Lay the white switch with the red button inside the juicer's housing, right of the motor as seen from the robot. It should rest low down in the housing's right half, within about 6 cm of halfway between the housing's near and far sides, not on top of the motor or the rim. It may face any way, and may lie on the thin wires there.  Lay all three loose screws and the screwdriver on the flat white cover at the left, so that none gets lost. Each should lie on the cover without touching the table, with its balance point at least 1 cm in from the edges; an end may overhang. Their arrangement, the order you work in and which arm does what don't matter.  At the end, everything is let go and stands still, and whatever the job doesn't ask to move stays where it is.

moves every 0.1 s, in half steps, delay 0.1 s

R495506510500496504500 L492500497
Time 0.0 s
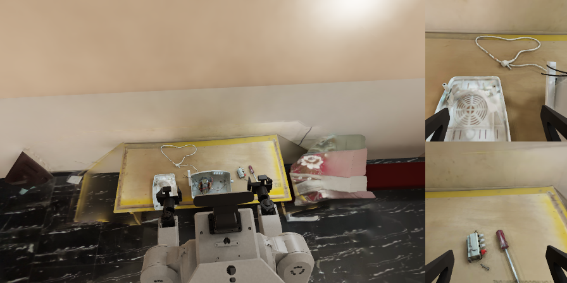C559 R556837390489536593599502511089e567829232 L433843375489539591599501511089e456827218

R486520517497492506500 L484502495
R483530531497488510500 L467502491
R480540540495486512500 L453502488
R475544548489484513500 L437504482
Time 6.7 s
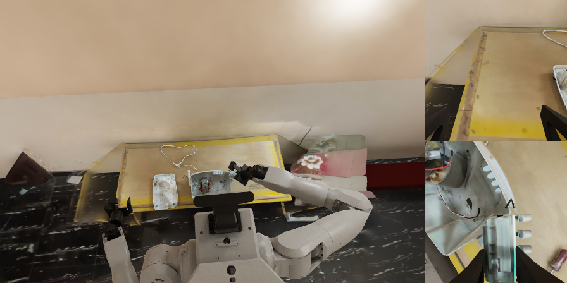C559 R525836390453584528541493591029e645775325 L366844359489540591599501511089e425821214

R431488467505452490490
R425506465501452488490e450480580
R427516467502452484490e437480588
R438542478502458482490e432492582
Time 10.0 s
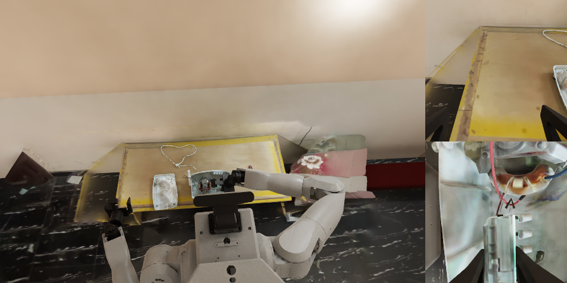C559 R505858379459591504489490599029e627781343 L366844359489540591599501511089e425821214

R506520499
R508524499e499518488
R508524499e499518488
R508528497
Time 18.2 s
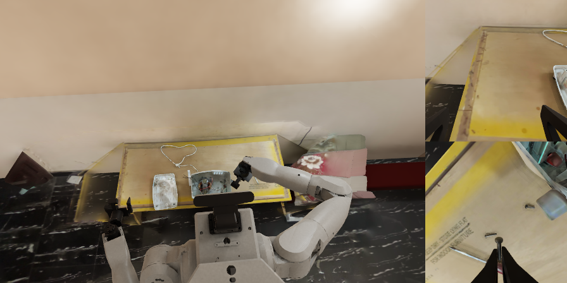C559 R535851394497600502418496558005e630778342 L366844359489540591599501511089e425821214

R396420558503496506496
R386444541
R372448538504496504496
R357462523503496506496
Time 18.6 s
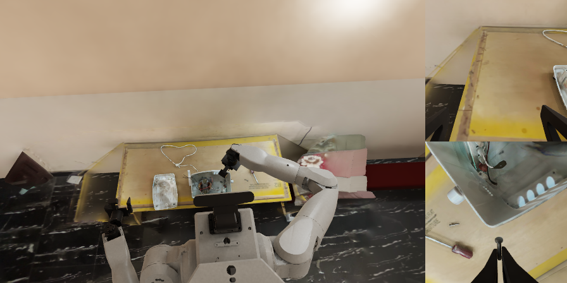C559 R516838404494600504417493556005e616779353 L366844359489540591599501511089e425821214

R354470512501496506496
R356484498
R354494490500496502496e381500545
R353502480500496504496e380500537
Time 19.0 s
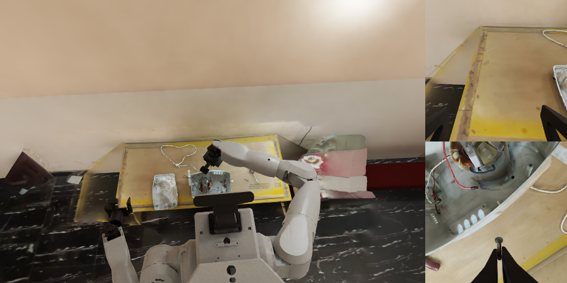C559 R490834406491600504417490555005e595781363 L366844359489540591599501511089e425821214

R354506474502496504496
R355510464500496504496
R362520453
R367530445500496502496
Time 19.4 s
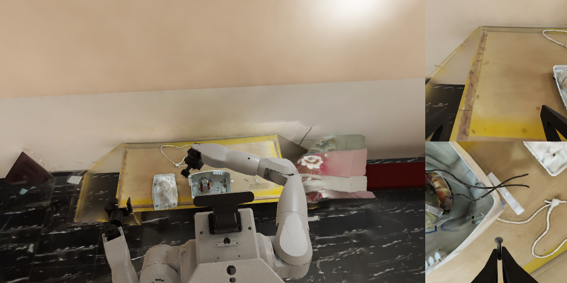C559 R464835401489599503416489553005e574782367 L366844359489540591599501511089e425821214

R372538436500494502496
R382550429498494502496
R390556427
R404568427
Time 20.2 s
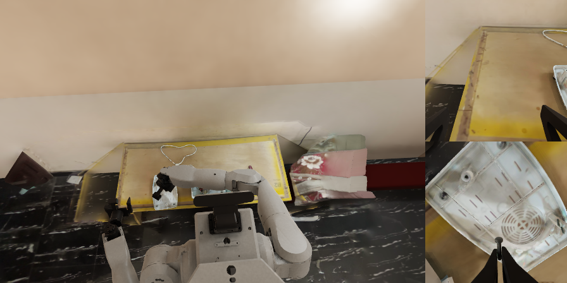C559 R425858376488599502414488549005e539794357 L366844359489540591599501511089e425821214

R480572474
R497558494
R502546502
R502520504
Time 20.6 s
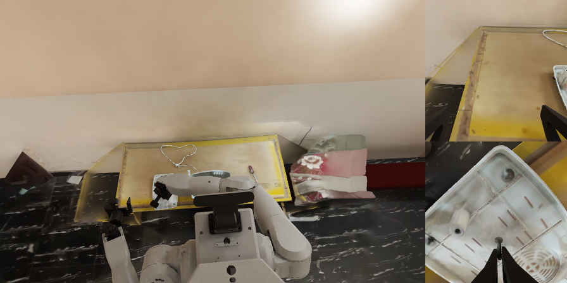C559 R421872371488599501414489550005e533799351 L366844359489540591599501511089e425821214

R500506504
hold
R498498500
R498496500
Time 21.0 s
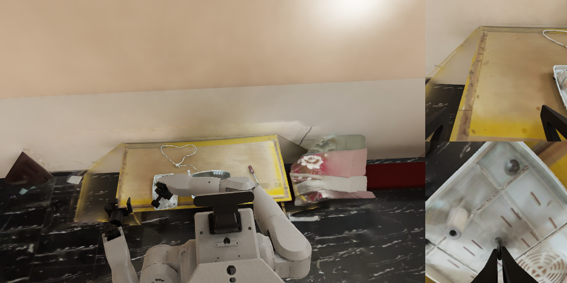C559 R422874372488599501414490551005e533800351 L366844359489540591599501511089e425821214

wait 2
R500498500500498500514
R500500502500498500512
R500500502500500500510
hold
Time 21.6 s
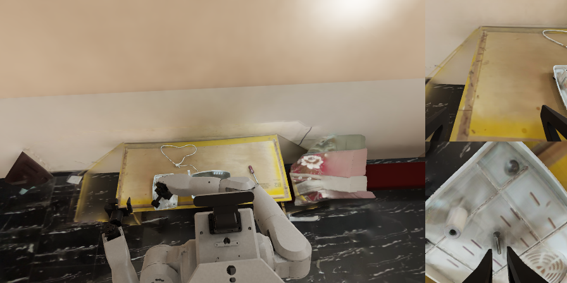C559 R422874372488599501414489550014e533800351 L366844359489540591599501511089e425821214

hold
hold
R500480500
R498458500
R518430502498506502500
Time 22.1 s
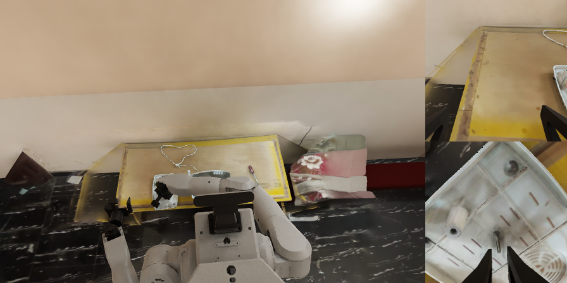C559 R422872371489599501414490550015e534799352 L366844359489540591599501511089e425821214

R540416504495512506500
R575410515493520507500
R600416524491526507500
R614426527489528507500
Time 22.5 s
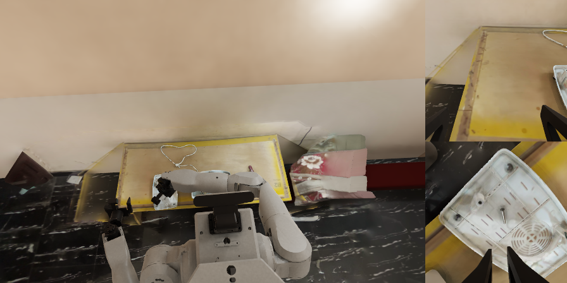C559 R429855370484599499419488557015e545797357 L366844359489540591599501511089e425821214

R620430527489530507500
R626440532491530507500e631506496
R631448539491532507500e634508487
R639464543491534507507e635508477
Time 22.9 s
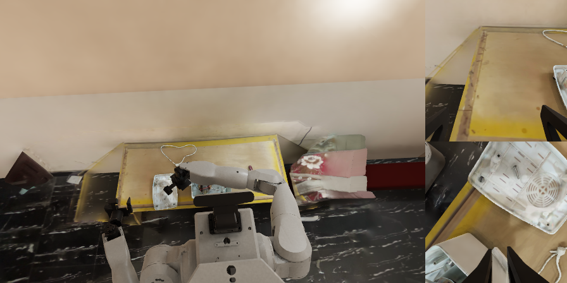C559 R449841376478598497432487572015e567796359 L366844359489540591599501511089e425821214

R644476546491534507507e638504469
R646484548491534505509e634504461
R648486552491536505506e629504454
R650494554493536505508e624504445
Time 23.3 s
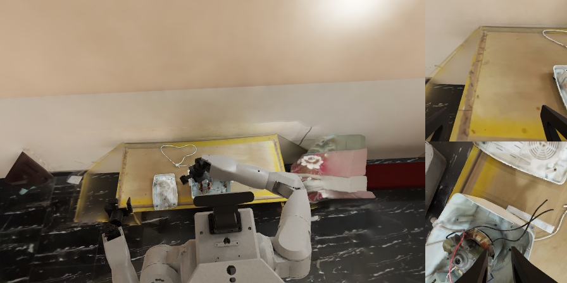C559 R472835385473596497448488585024e589797354 L366844359489540591599501511089e425821214

R648504548493536505505e616504441
R645518542494536503508
R639524535492534501506
R632534531492532501507
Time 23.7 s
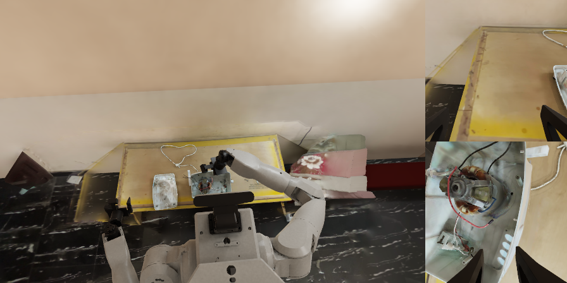C559 R498834395468595501470489595032e609797343 L366844359489540591599501511089e425821214

R628540528494534501505
R625560518492534501500e562518419
R622576508490534499500e552524417
R611596498488534499500
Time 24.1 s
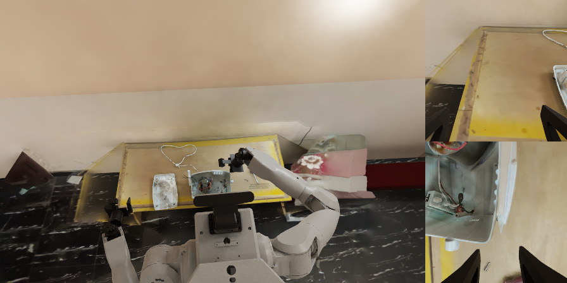C559 R521840402467594506492491599037e623798331 L366844359489540591599501511089e425821214

R607612494488536499500
R593612489488530497500
R574606483490526497500
R549584489492520499500
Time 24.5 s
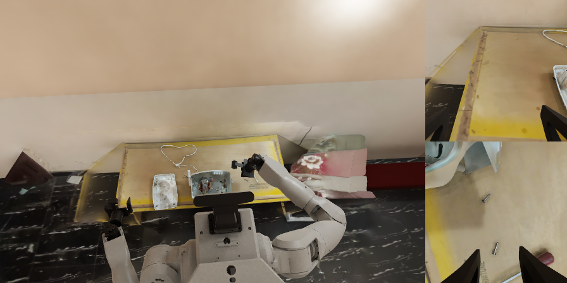C559 R539859402469595508514496599037e628803318 L366844359489540591599501511089e425821214

R537570491494516499500
R519554494496510500500e485528472
R508540497498508500500e482526478
R501526494
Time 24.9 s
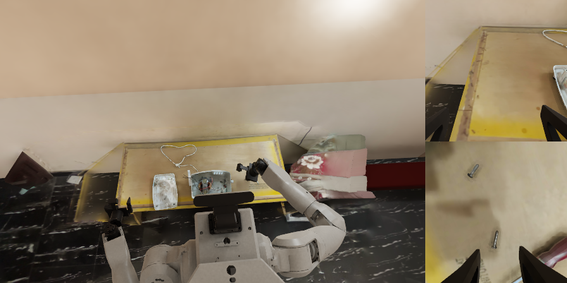C559 R546871402471595509524498597037e627807312 L366844359489540591599501511089e425821214

R499510494
hold
hold
hold
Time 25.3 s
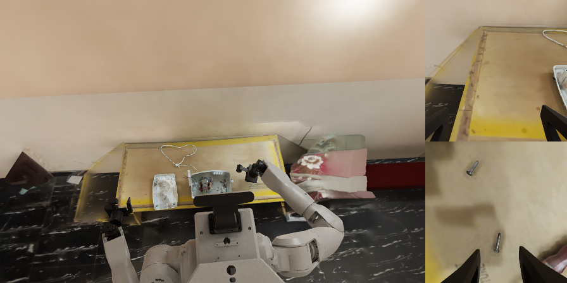C559 R546873402471595508525499597037e626809310 L366844359489540591599501511089e425821214

R502510498
R500520498
R502526498
R498528496
R498524496
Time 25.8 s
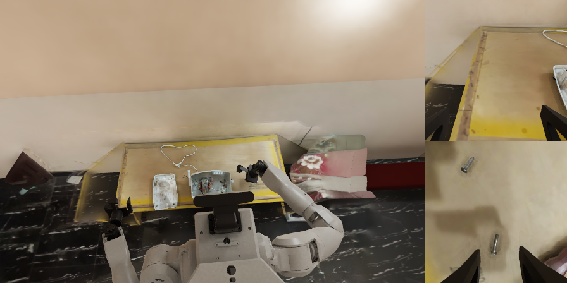C559 R546876402471595509525498597037e625809310 L366844359489540591599501511089e425821214

R498520498
R500516496
R500516496
R500512496
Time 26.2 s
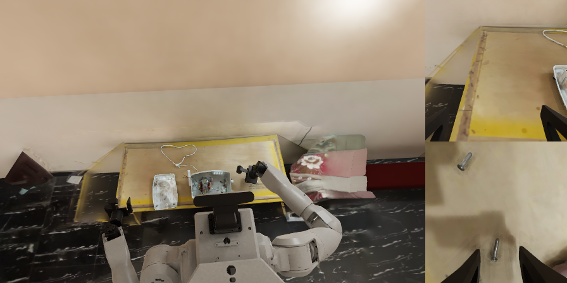C559 R546878402470595509525499597037e624811310 L366844359489540591599501511089e425821214

R498510498e489512491
R498506498500500500462e491510493
R495508493498500502462
R498504496498500500476
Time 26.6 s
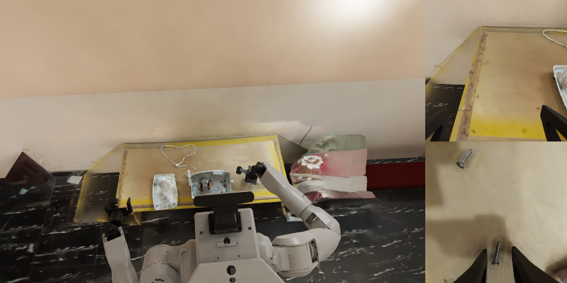C559 R546880402471595509525499597015e623812309 L366844359489540591599501511089e425821214

R502502500500500500494
R504502502500500500494
R504502500500500500494
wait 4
R502480500
R500458500
R482430518500496502494
R464408541503490506494
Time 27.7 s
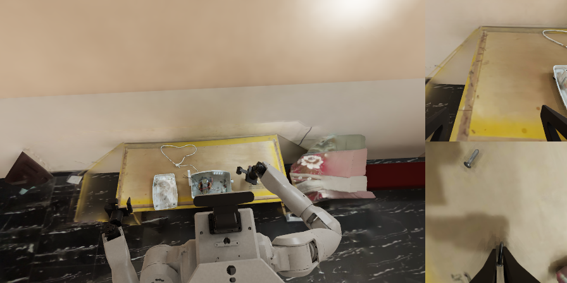C559 R546878400471595506524501597007e623811310 L366844359489540591599501511089e425821214

R432394558507486507494
R408392556507482507494
R383404543505478509494
R372414536503478508494e427504575
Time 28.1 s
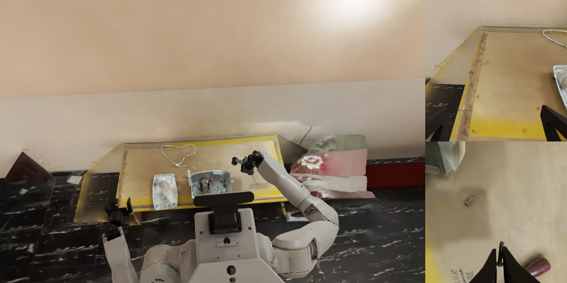C559 R535860409467594505516500599007e620807321 L366844359489540591599501511089e425821214

R371424526503478506494e419506571
R366432517506480505494
R361444499504478504494
R360446493504478502494
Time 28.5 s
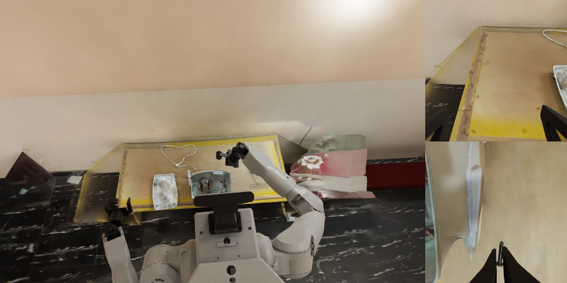C559 R511847413463593502501499600007e606808334 L366844359489540591599501511089e425821214

R361452487504480502494
R359454481504480502494
R360464469502480500494
R363472463502480498494e396500532
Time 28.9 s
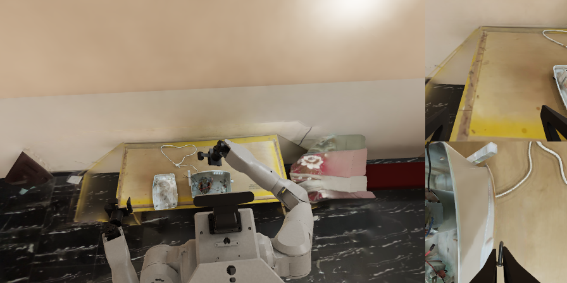C559 R485840409463593498488497599007e590807344 L366844359489540591599501511089e425821214

R364478455502480498494e395504524
R361484445502480500494
R366500433500480498494
R372506432500482496494
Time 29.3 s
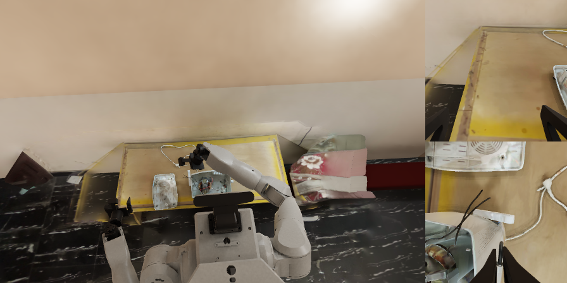C559 R460839400466594494475497597006e571807349 L366844359489540591599501511089e425821214

R384524431503484494494
R391538425503484494494
R409560421501486492494
R421578418501488490494
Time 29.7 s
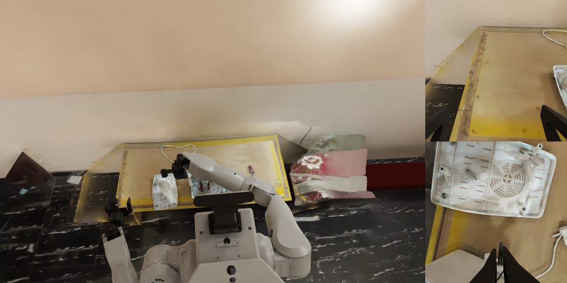C559 R439845387471595492464497593006e554808348 L366844359489540591599501511089e425821214

R441586424501490492494e436532450
R454586431501492492494e447534445
R471582449498494496494
R485574468498496496494
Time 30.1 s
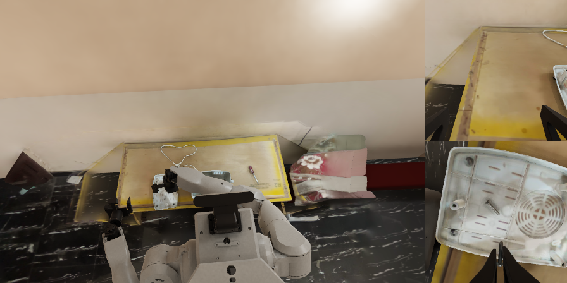C559 R428862374477597491459498591006e542813340 L366844359489540591599501511089e425821214

R495554487
R498540500
R496518500
R494502497
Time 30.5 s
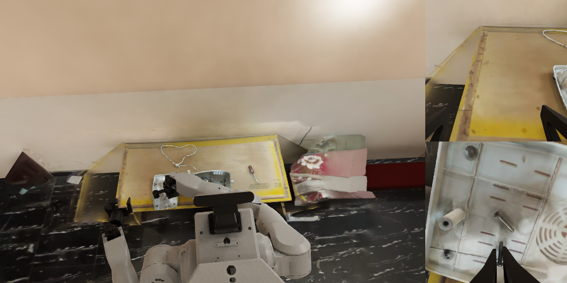C559 R428874372480598491458500591006e539815336 L366844359489540591599501511089e425821214

R494494497
R494494499
R496494500
R496494498
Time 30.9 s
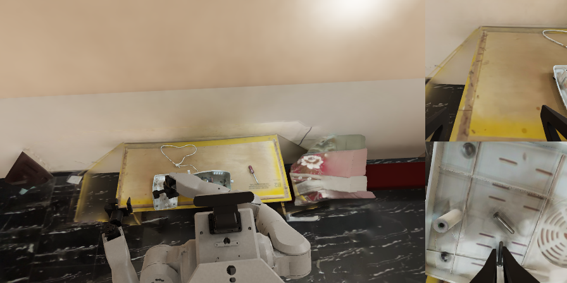C559 R428874372480598491458500591006e539816336 L366844359489540591599501511089e425821214

hold
hold
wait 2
R500500500500500500514
R500500500500500500512
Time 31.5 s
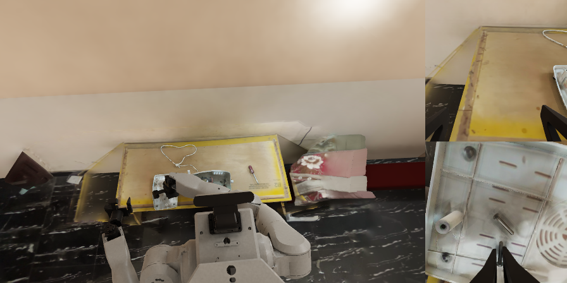C559 R428874372480597491458500591007e539816336 L366844359489540591599501511089e425821214

R500500502500500500510
hold
hold
hold
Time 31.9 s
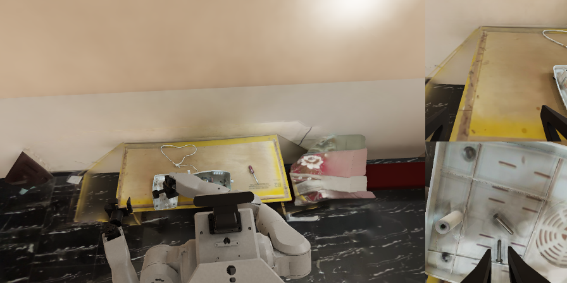C559 R428874372480597491458500591016e539815336 L366844359489540591599501511089e425821214

R500478500
R500456500
R515424507499504508500
R532404519500508516500
R565400530498514522500
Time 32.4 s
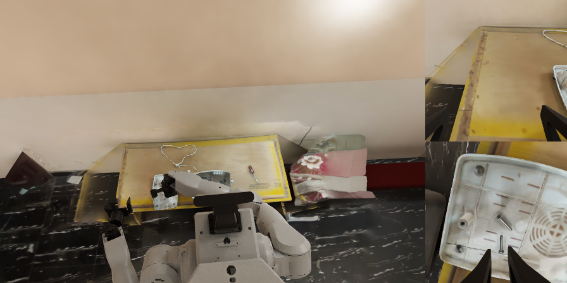C559 R427862371475596491458498591016e542815337 L366844359489540591599501511089e425821214

R587406534498518524500e598528481
R603420532496520526500e602538459
R609438520494520526500
R617460517494520524500
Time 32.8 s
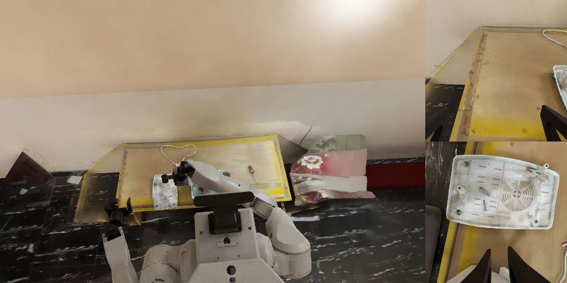C559 R443840380456590494471492596016e559819335 L366844359489540591599501511089e425821214

R626470528496522522500
R633482537496524520508e586536418
R633492535496524520508e575534411
R632502527496524520510e569532404
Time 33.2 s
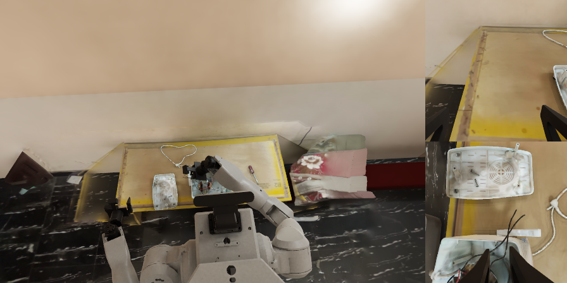C559 R467832388442582501488491599021e577825324 L366844359489540591599501511089e425821214

R635506521496522522506
R640518523496524520508
R642522530498526518506
R631530520498526518508
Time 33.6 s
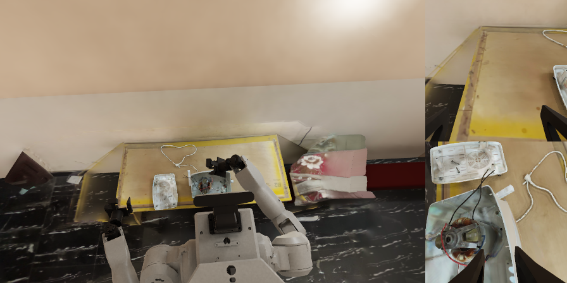C559 R493831396431571511507491599031e589829307 L366844359489540591599501511089e425821214

R623536514498524518506
R618552509498526520500
R618562509498528522500
R597592497498530524500
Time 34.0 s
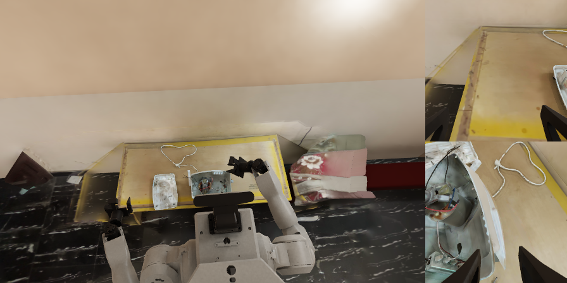C559 R518835402425561526526491596037e595832290 L366844359489540591599501511089e425821214

R576620485498530524500
R527632468496524522500
R498630462494522520500
R483604470496516516500
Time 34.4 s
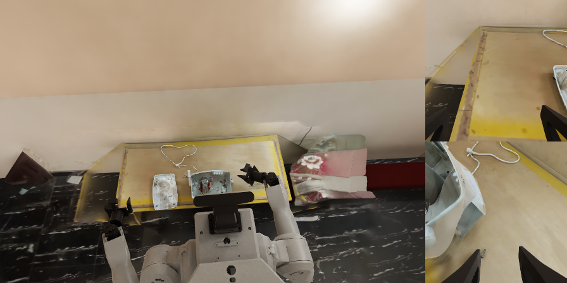C559 R532856401424549542546495589037e590834272 L366844359489540591599501511089e425821214

R478580478499512512500
R482554494499508508500
R484538502499506506500
R489518505
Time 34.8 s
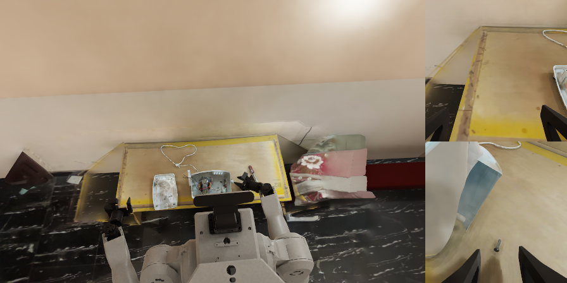C559 R529871398424544548553499585037e581836264 L366844359489540591599501511089e425821214

R494506501
hold
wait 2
R487508505
R479516510
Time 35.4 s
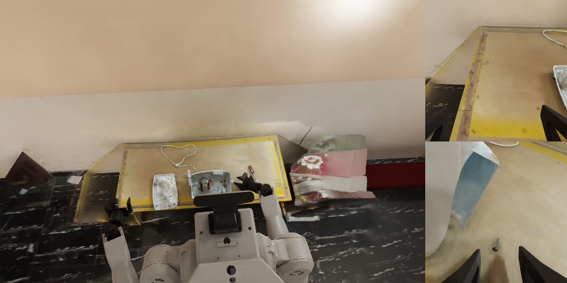C559 R528873398424544549554499584037e580836265 L366844359489540591599501511089e425821214

R473524513
R469524513
R477522512
R483518508
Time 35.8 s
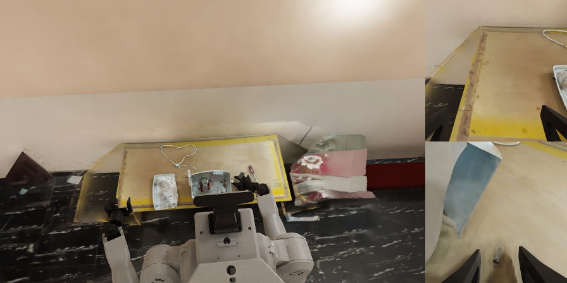C559 R524876401424543549554500584037e577837267 L366844359489540591599501511089e425821214

R491514505
R496512502
R498510500
R498508500
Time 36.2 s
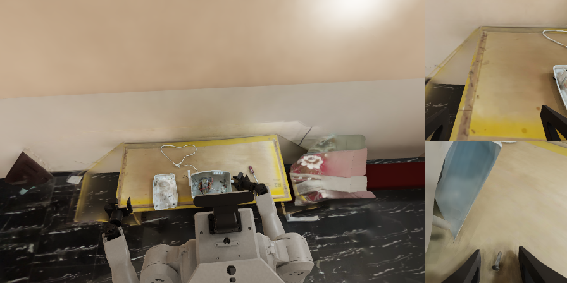C559 R523878402424543549554500584037e576837269 L366844359489540591599501511089e425821214

R498506500500500498463
R498504500500500498463
R498504498500500500477
R498504498500500500494
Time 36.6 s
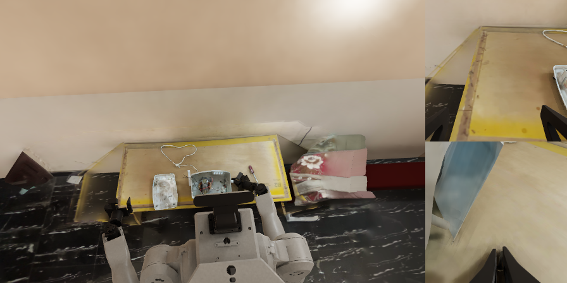C559 R522879402424543549554499584007e576837269 L366844359489540591599501511089e425821214

R500506498498500500494
R500504498498500500494
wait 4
R513488489
R528472481
R531440493500496496494
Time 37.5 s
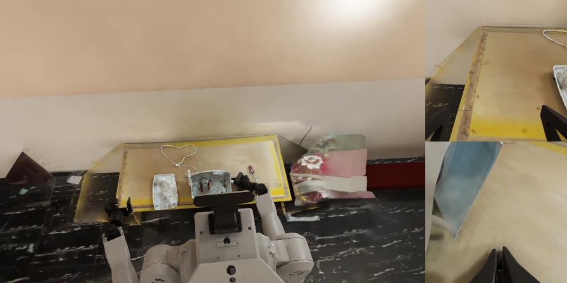C559 R522878401424543548554500584007e577837269 L366844359489540591599501511089e425821214

R537412518503492494494
R513382557505486490494
R490366583507482489494
R458368584507480487494
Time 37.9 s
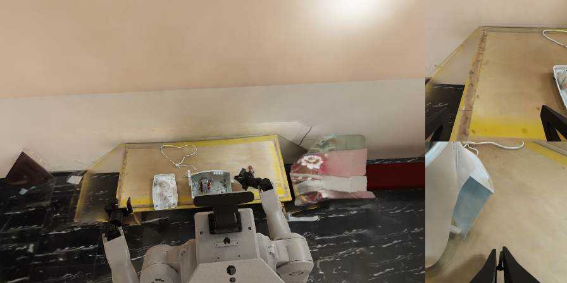C559 R526865403423548542548501588007e582836272 L366844359489540591599501511089e425821214

R461412553507486493494
R454424540505488492494
R466456519501490494494
R430448515501484492494
